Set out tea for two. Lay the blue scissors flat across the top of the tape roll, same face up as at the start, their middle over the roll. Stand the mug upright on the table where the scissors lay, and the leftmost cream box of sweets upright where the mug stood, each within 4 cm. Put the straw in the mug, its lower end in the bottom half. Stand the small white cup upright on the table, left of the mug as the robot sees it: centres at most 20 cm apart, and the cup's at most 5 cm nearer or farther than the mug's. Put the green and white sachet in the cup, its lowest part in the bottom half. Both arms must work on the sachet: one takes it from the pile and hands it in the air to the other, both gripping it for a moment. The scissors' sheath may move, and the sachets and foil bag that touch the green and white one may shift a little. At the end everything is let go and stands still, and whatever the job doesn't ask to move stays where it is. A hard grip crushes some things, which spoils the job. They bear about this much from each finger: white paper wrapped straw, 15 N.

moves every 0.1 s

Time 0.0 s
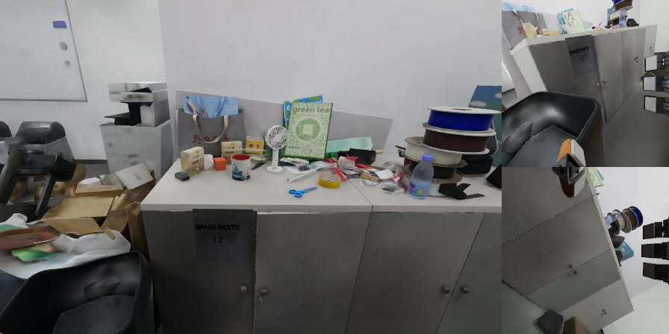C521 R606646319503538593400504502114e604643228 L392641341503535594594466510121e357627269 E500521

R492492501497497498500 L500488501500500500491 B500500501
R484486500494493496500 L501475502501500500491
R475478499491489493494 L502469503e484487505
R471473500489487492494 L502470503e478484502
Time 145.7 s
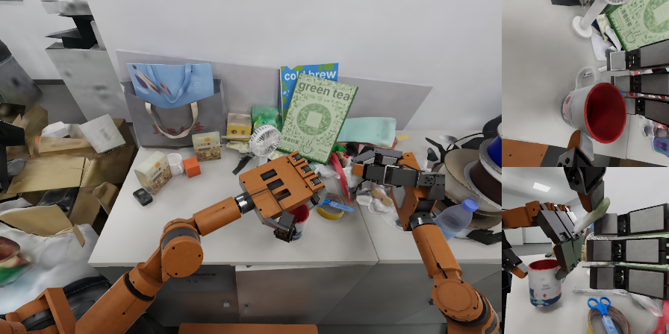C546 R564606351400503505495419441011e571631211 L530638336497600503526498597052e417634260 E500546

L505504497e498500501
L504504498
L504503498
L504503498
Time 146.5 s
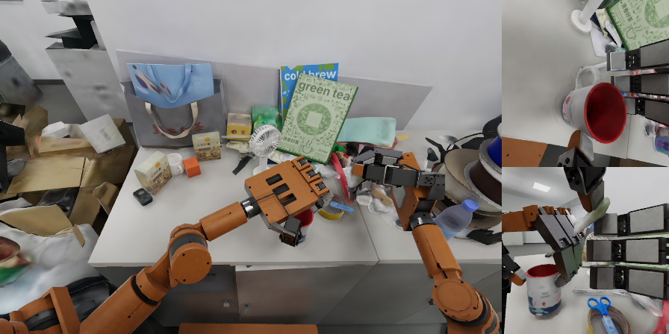C546 R564606351400503505495419441011e571631211 L533640335496600504526497597052e418634260 E500546

L502501499
L502502499
L502502499
L502501499
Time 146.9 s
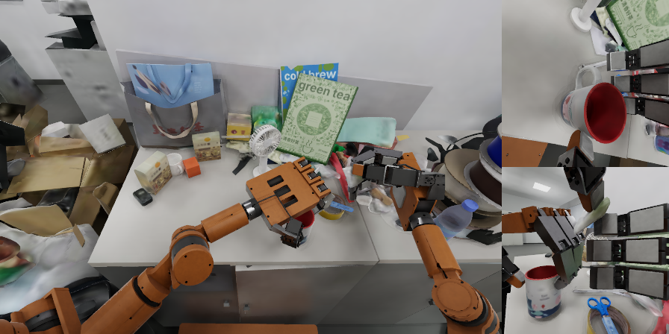C546 R564606351400503505495419441011e571631211 L533640334496600504526497597052e418634259 E500546

L502501499e496500503
L501502500e495500504
L501502500
L502501500
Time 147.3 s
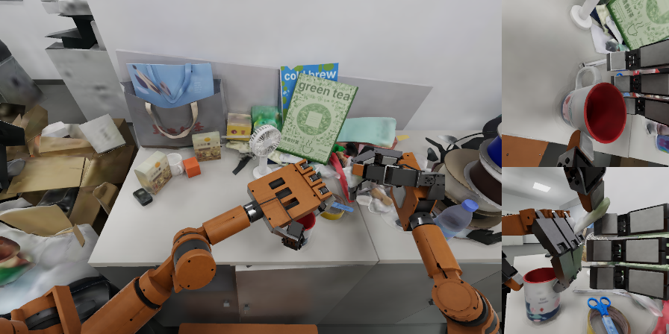C546 R564606351400503505495419441011e571631211 L534641334496600504526497597052e418634260 E500546

L502501499
L501501499
L502501499
L502502500
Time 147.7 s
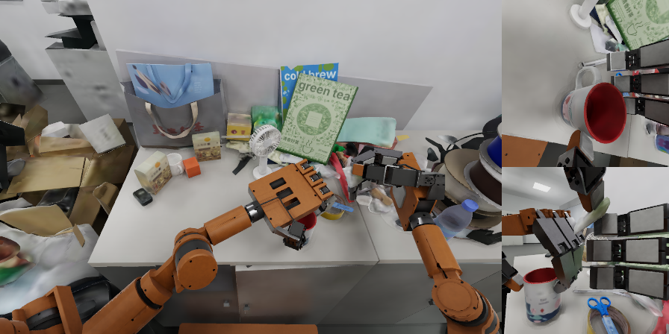C546 R564606351400503505495419441011e571631211 L535642334496600504526497597052e418634260 E500546

L502502500
L501500500
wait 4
L500501500
L499502501
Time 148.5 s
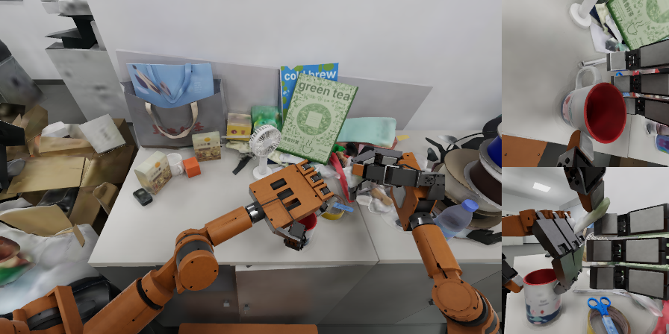C546 R564606351400503505495419441011e571631211 L535642334496600504526497597052e418634260 E500546

L499502501
L499502501
L499502501
L499503501
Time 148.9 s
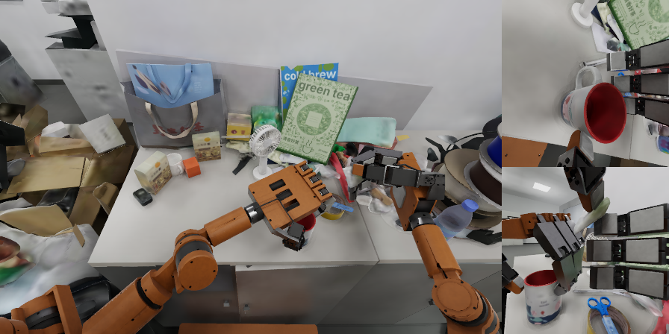C546 R564606351400503505495419441011e571631211 L534643334496600504526497597052e417634260 E500546

L500502501
L500502500
L500502500
L500503500
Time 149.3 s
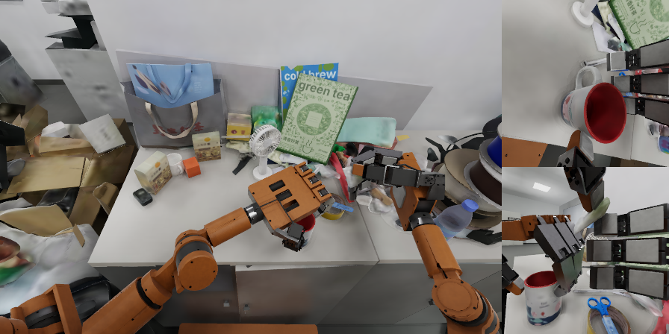C546 R564606351400503505495419441011e571631211 L534644334496600504526498597052e417634260 E500546

L500503500
hold
L500502500
L500503500e495500504
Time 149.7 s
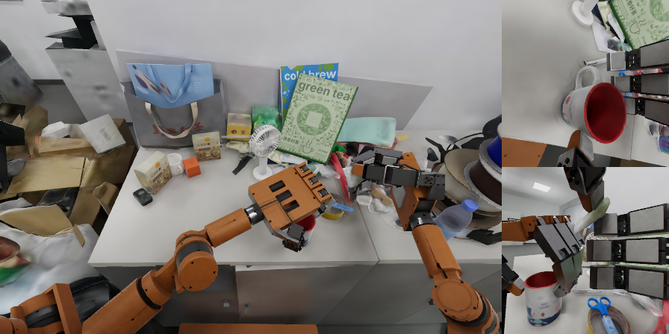C546 R564606351400503505495419441011e571631211 L535644334497600503526498597052e416634261 E500546

L500503500e495500505
L499502501
L499502501
L500502500
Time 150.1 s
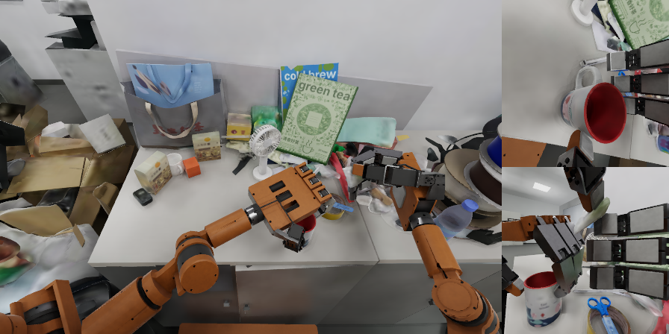C546 R564606351400503505495419441011e571631211 L535644334497600504526497597052e415634262 E500546

L500503500
L500500500
L500500500
hold
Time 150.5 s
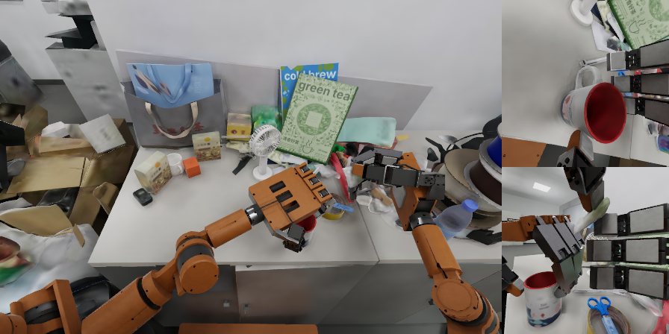C546 R564606351400503505495419441011e571631211 L535644334497600504526497597052e415634262 E500546

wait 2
L500501501500500500517
L500501501500500500517
L498501500500500500519
L497500499500500499515
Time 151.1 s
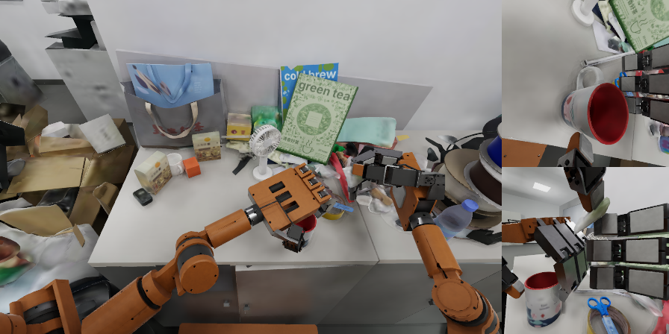C546 R564606351400503505495419441011e571631211 L534645334497600504526497597082e415634262 E500546

L497501499500500500508
L497501498
L498494499
L500488500
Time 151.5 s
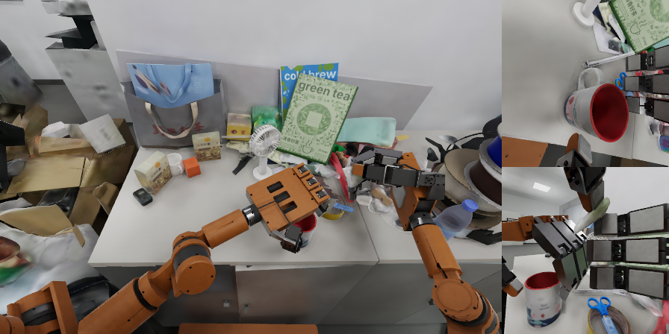C546 R564606351400503505495419441011e571631211 L533643333497600504526497597087e415634261 E500546

L500476500
L500465500
L491472504500500500490
L482480508500500500490
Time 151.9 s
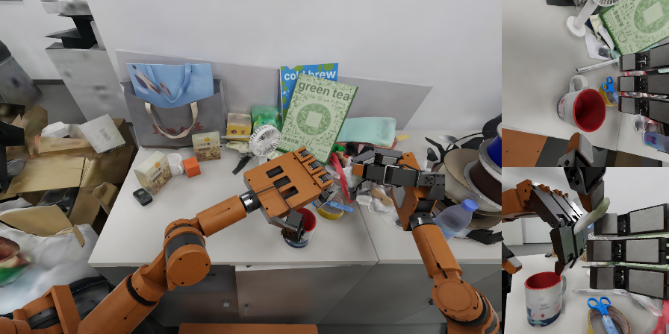C546 R564606351400503505495419441011e571631211 L533631333498600504526497597075e419634260 E500546

L487491506
L497499502
L500500500
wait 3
L501499500501500499500e499500501
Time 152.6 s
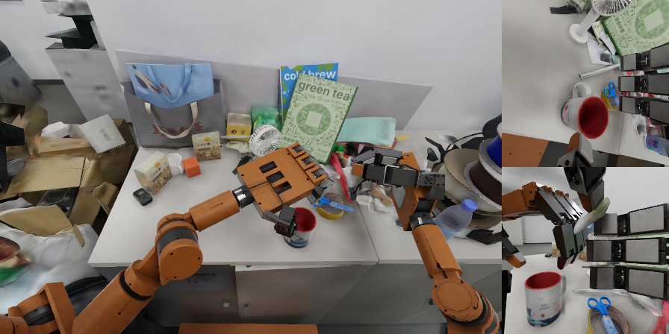C546 R564606351400503505495419441011e571631211 L529630336497600504526497597076e417634262 E500546

L502494501502500498500e497500502
L504486503503501496500e497499505
L506480504504501493500e496499507
L507473504505500491500e493499508
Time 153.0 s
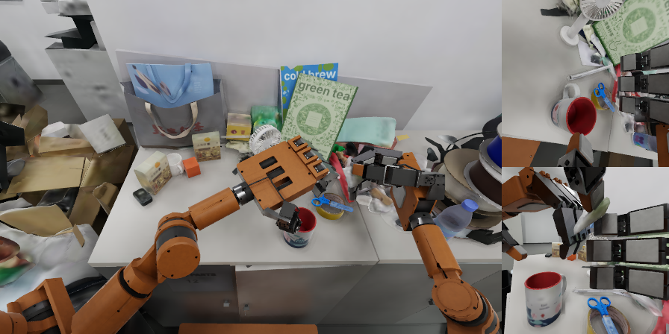C546 R564606351400503505495419441011e571631211 L531623337505599509526490596076e415633264 E500546

L506468506506500490500e492498511
L505463508507500488500e491497513
L504458508507499486500e490496514
L501456508506498485500e489495515
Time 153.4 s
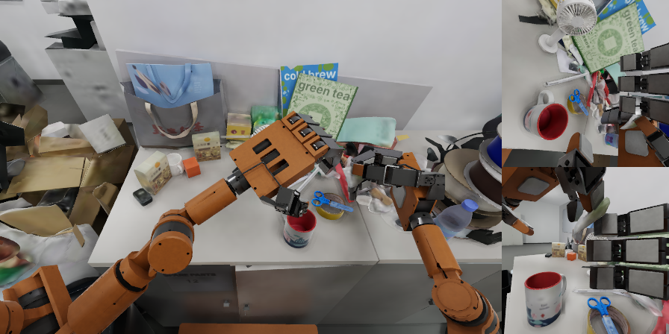C546 R564606351400503505495419441011e571631211 L533607340523595520521476595076e412632269 E500546

L496455511506497485500e487494517
L491454514505495484500e487493518
L485454519505492485500e487492517
L483459518500494483500e485491519
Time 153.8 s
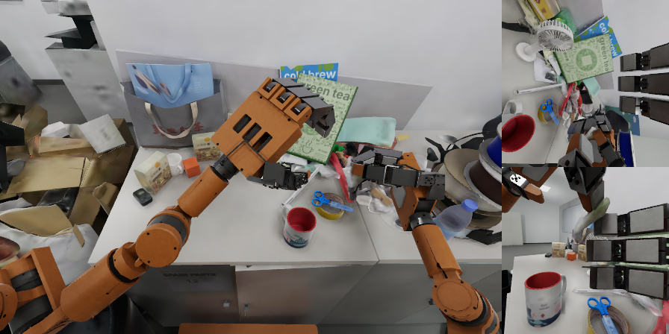C546 R564606351400503505495419441011e571631211 L529587347542586528506466594076e406628277 E500546

L477463522499492483500e484489520
L470469529499488486500e483488520
L466476531495488486500e484487520
L462484534493487487500e483486519
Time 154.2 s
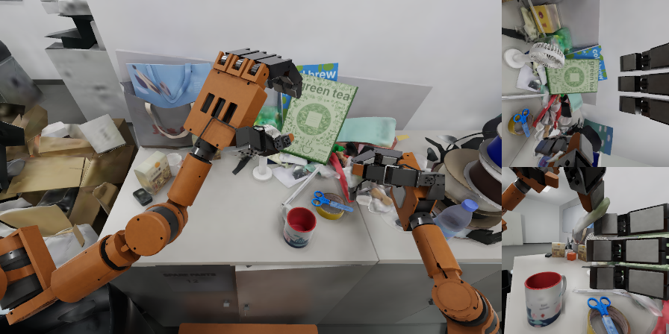C546 R564606351400503505495419441011e571631211 L518576357554578533486469594076e400624284 E500546

L458494537491485489500e483485519
L456503538489483492500e483483519
L453512538487482494500e484483518
L450520537486482495500e483482516
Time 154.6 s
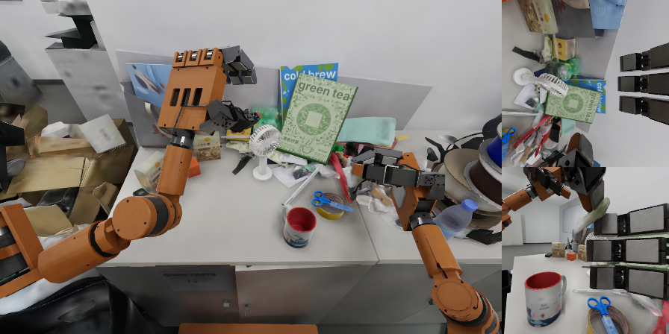C546 R564606351400503505495419441011e571631211 L496578376554577535456490589076e392616293 E500546

L447528534484482496500e483482515
L445534529483481499500e482481514
L444540523482481501500e484481513
L443542516482482502500e484481512
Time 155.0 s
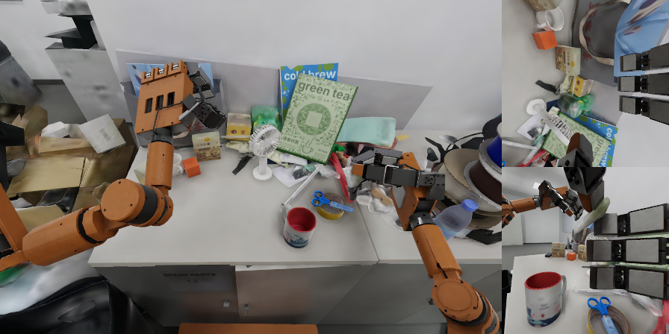C546 R564606351400503505495419441011e571631211 L472593387545585529433511573076e385608299 E500546

L443543510482482504500e484481510
L445542503483483505500e487483509
L446540497483484505500e487483508
L449536492483485505500e488484507
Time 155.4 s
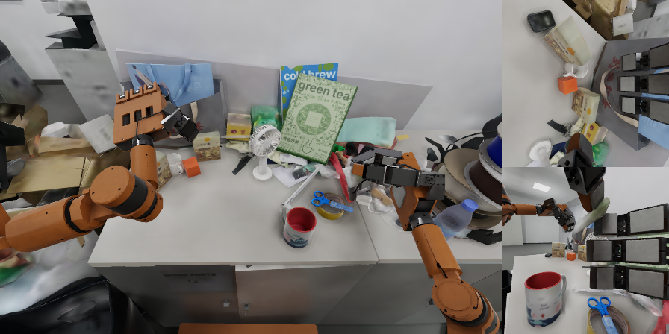C546 R564606351400503505495419441011e571631211 L452608388533593517417520553076e380601302 E500546

L453532488484486506500e490485506
L457528486486487506500e491487505
L463523485488489505500e492489504
L468519485490491504500e492490503
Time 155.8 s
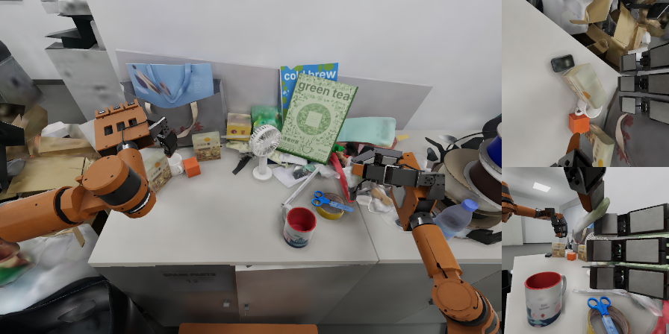C546 R564606351400503505495419441011e571631211 L432621382523597501407521530076e376595305 E500546

L475514487492493503500e493492502
L482509490494495503500e496495501
L490505494496497502500e498497501
L497502498e499499500
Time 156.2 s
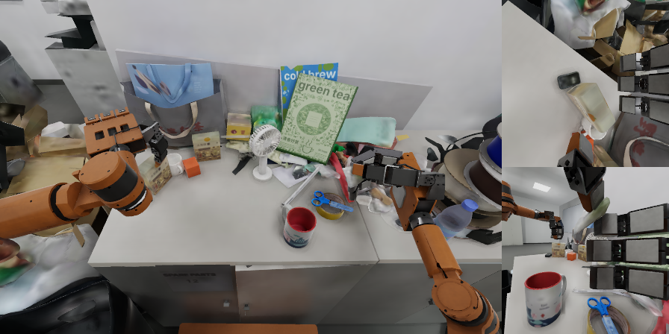C546 R564606351400503505495419441011e571631211 L425625378519598495404520522076e374593305 E500546

hold
hold
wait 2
L497504504500502500500
L495507508500503500500
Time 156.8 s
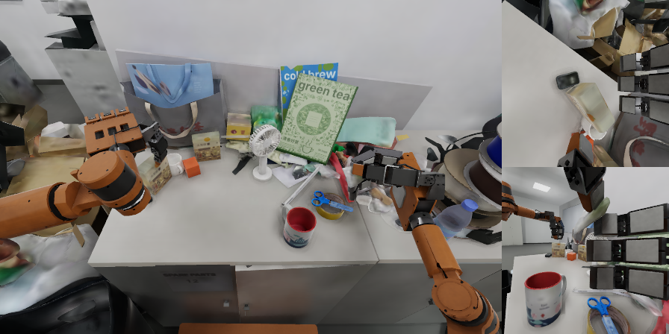C546 R564606351400503505495419441011e571631211 L425625380519598495405520524076e373593305 E500546

L493508510500503500500
L496505506
L497507505500502500500e495508494
L496511506e494510492
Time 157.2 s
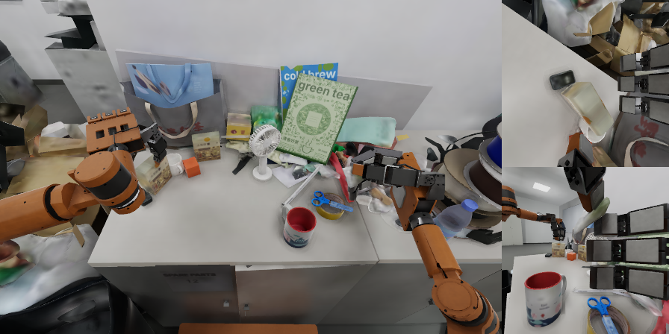C546 R564606351400503505495419441011e571631211 L423628383519598494406520527076e370594303 E500546

L496513506500502500500
L496513506
L498507504
L499508501
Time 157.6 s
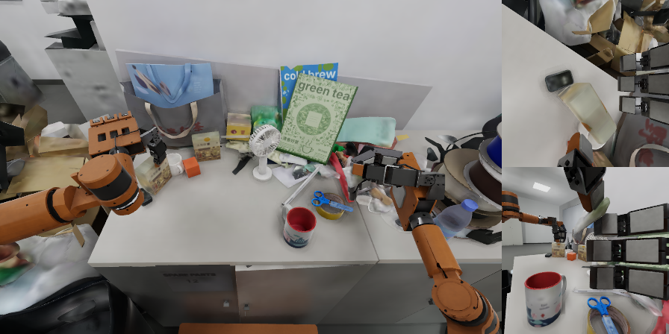C546 R564606351400503505495419441011e571631211 L421632385519598494406520528076e369596301 E500546

L500512500
L500515500500501500500
L500515500
L500512500
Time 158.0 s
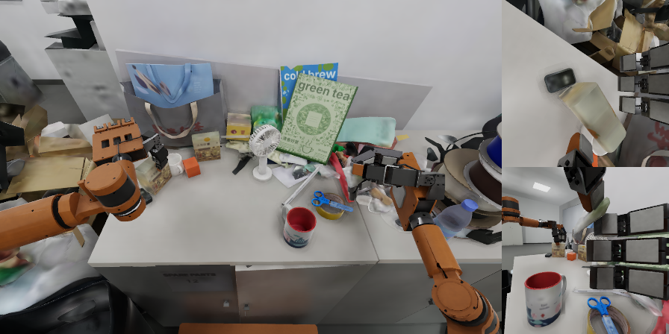C546 R564606351400503505495419441011e571631211 L422637385519598493406520529076e368598300 E500546

L500511500
L500513500
L500515500
L500512500
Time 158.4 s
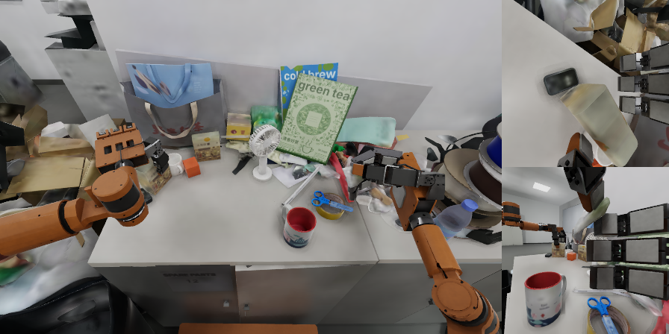C546 R564606351400503505495419441011e571631211 L421643385519598494406520529076e369600299 E500546

L500509499
L500507500
L500504501500500500482
L500502502500500500482
